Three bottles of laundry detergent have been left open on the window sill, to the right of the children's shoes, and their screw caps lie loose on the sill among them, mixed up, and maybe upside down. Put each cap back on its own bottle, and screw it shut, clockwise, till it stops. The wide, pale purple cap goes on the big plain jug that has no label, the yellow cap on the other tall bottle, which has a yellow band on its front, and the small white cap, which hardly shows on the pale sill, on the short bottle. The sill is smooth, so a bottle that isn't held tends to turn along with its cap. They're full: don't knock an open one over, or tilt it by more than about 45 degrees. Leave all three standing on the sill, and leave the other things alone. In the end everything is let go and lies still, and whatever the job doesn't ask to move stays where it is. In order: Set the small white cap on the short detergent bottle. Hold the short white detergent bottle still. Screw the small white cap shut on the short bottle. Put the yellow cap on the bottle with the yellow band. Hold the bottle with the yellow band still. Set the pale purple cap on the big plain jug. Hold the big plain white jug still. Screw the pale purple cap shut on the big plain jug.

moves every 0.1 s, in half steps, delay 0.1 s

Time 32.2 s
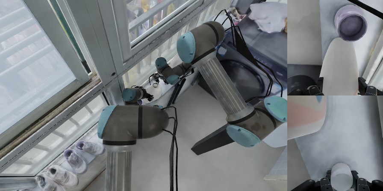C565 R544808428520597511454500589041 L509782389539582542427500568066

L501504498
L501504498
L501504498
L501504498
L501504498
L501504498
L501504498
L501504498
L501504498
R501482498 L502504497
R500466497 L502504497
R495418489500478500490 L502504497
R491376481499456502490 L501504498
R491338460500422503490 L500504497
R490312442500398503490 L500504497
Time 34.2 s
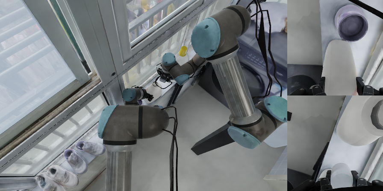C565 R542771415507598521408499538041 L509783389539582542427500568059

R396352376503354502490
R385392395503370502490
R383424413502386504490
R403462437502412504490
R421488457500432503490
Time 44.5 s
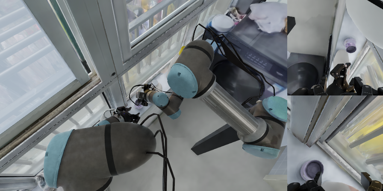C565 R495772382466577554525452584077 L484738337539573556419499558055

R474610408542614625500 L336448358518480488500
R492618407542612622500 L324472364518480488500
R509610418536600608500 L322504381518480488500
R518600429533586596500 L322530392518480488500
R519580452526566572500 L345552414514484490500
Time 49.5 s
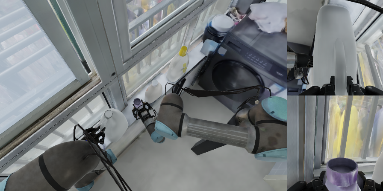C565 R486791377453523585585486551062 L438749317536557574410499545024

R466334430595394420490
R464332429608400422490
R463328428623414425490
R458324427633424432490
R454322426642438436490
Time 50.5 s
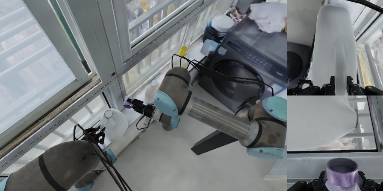C565 R473742356410504543494400497062 L438749317536557574410499545024

R410360422663504455490
R401372421665510457490
R394396421660516456490
R389414422657520456490
R397442431638520460490
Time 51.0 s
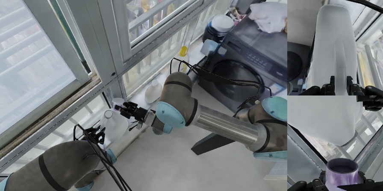C565 R459722345410489541473440425062 L438749317536557574410499545024

R406464439620518464490
R428492452587514473490
R446510465561510482490
R466514476537506489490
R480512486522504493490
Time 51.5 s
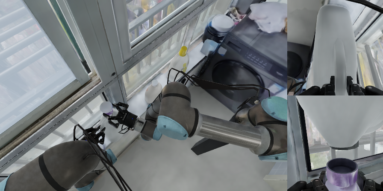C565 R447718336410481540460495409062 L438749317536557574410499545024

R489508492510502497490
R495504497
hold
hold
hold
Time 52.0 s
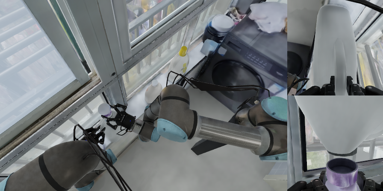C565 R445719335411480540459502409062 L438749317536557574410499545024

hold
R501504498501502498490
R503510500501506498490
R504522501501510498490
R507532500500514497490
R506540502500512497490
R506544502500510497490
R506544502501506498490
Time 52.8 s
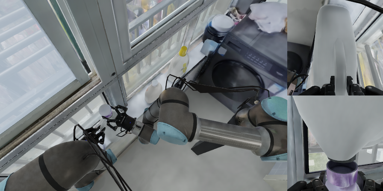C565 R445722335412481544454503411062 L438749317536557574410499545024

R504544501
R504538501
R503530500
R501520498
R501512498
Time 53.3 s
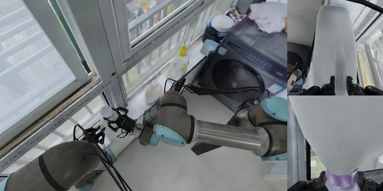C565 R446729335413481546453504412062 L438749317536557574410499545024

R501506498500500500526
R501502498499500502526
R501500498499500502526
R501500498499500502526
R501498498500500500525
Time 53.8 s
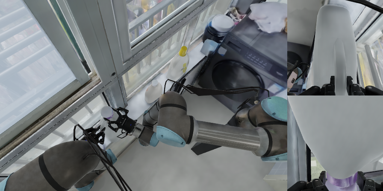C565 R446730335413481546452504412071 L438749317536557574410499545024

R500498503500500500509
hold
hold
R500494503494500488500
R502488501487500476500
R500480500472500449500
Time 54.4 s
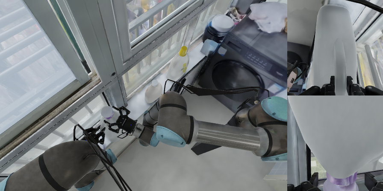C565 R446730335413483546453503412088 L438749317536557574410499545024

R503474500461498424500
R507472497450492401500
R513472495444488388500
R522476493444478378500
R529482491446470374500
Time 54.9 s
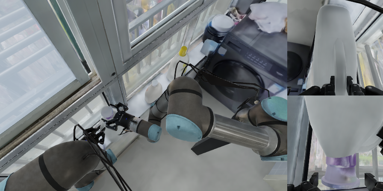C565 R444726335414527543457504410088 L438749317536557574410499545024

R531486490452460376500
R532488489457452377500
R531490490464452392500
R529488491471452406500
R523486492478462431500
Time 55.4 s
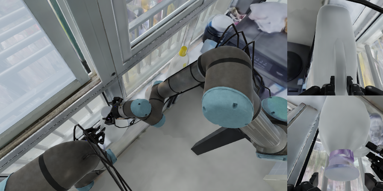C565 R447725335439577519475504403088 L438749317536557574410499545024

R519486494486474454500
R512488496491484474500
R506492499496492488500
R501494498499496494500
hold
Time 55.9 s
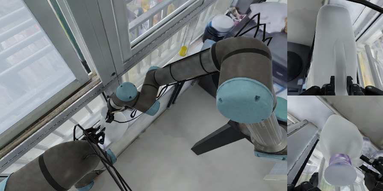C565 R449724334458591506489501401088 L438749317536557574410499545024

hold
hold
hold
hold
hold
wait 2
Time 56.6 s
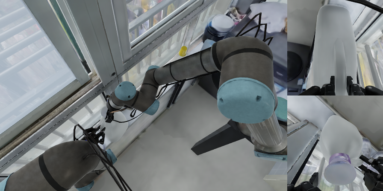C565 R449723334459591505490501401088 L438749317536557574410499545024

hold
R502504501
R502504501
R499512502
R493518503
R488530504
R479538505
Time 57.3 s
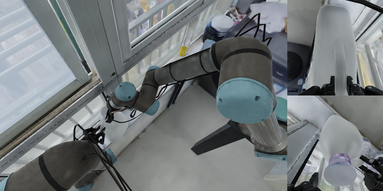C565 R449724334458591506489501401088 L438749317536557574410499545024

R479536505
R482530505
R488520504
R492512501
R494506501500500500460
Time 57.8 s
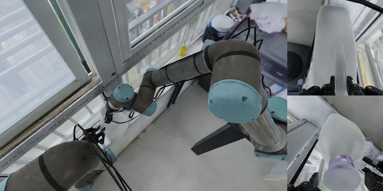C565 R447729334459591506489501401088 L438749317536557574410499545024

R497502500500500500460
R497500500500500500460
hold
R500498500500506500460
R500498500500512500460
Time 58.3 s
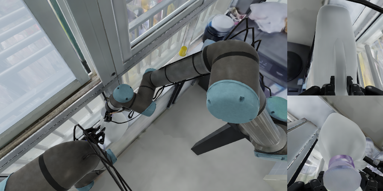C565 R446730334458591506489501401067 L438749317536557574410499545024

R502498501500526500460
R502498501500540500460
R502498504503558500490
R502498504504570501490
R504498505504582501490
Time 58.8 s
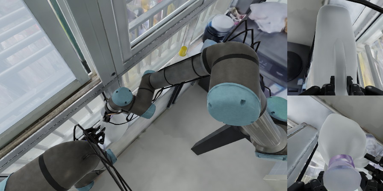C565 R446729335460591512474501404067 L438749317536557574410499545024

R504498505504588501490
R504498505504594501490
R505496506506600502490
R507496505507602500490
R507496505507604500490
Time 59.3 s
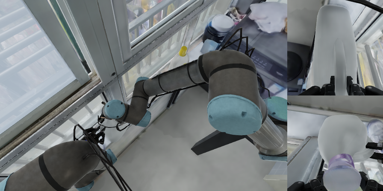C565 R447729336471590531433504426067 L438749317536557574410499545024

R508496503507604500490
R508496503507602500490
R508496503507598500490
R506496502507596500490
R507496500507590500490
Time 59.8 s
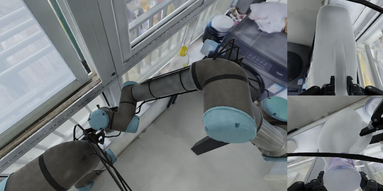C565 R448729336492589544405506470067 L438749317536557574410499545024

R507496500506588502490
R507496500504580501490
R506496499504572501490
R504496501504558501490
R503496500503544500490
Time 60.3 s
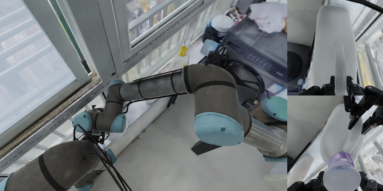C565 R449729336512588546401506514067 L438749317536557574411499545024

R502496501502530501490
R502496501502518501490
R499496502502510501521
R499496502502504501520
R497488498500502500520
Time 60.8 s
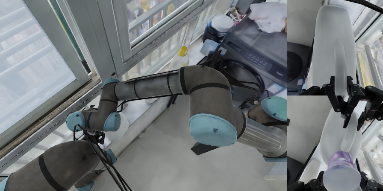C565 R449729336519588545404506529068 L438749317536557574410499544025

R494478491500502500520
R492468487500500500520
R494464481
R496468485
R495474489
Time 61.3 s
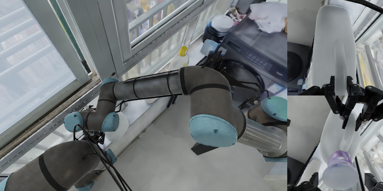C565 R448727335519587545405506529087 L438749317536557573410499545025

R497482493
R500488497
R498492499
R500494500
R500494500
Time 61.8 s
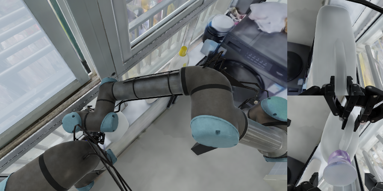C565 R448725334519587545405506529088 L439749317536557573411500545025

R500496500
hold
hold
hold
hold
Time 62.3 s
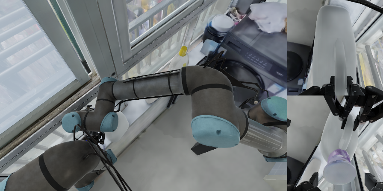C565 R448724334519587545405506529088 L439749317537557573411500545025

hold
R500496497 L498500499500500500531
R499490494 L498500499500500500531
R496476485 L496496495500500500531
R493460478 L492492490500500500531
R501448460 L486480478500500500524
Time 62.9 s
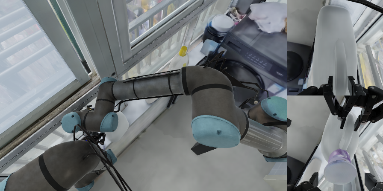C565 R448723333519587545405506529088 L439749317537557573411500545039

R512442445 L480470466500500503509
R530444426 L488462448
R548448411 L498458430
R551462416 L519460411
R549470427 L535462398
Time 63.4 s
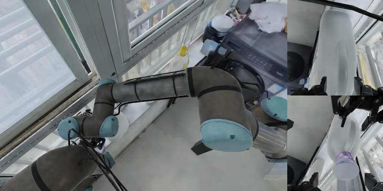C565 R451715324519587545405506529088 L438746311537558573411500545055

R534480451 L538468407502500501533
R522488469 L536474420502500501533
R511494484 L525482447502500501533
R506496492 L513486468502500501533
R503498495 L504490483502500501520
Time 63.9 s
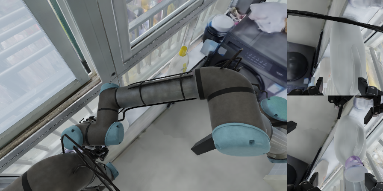C565 R455712317519587545405506529088 L443742298537558573411501545075

L500492493502500501505
L497494498
L497494500
L496496502
L496496502
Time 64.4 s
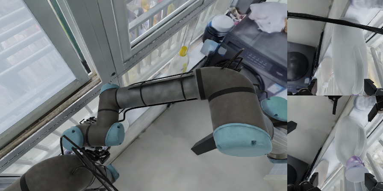C565 R456712316519587545405506529088 L444741296537557573411501545087

hold
hold
hold
hold
hold
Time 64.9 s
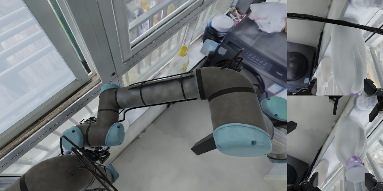C565 R456712316519587545405506529088 L444741296537557573411500545087

hold
hold
hold
hold
hold
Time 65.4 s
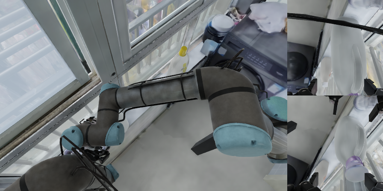C565 R456712317519587545405506529088 L444741296537557573411500545087

hold
hold
hold
hold
hold
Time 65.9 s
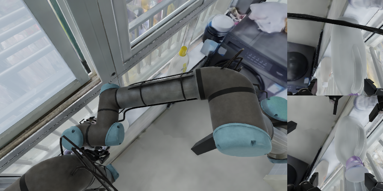C565 R456712317519587545405506529088 L444741296537557573411500545087

done
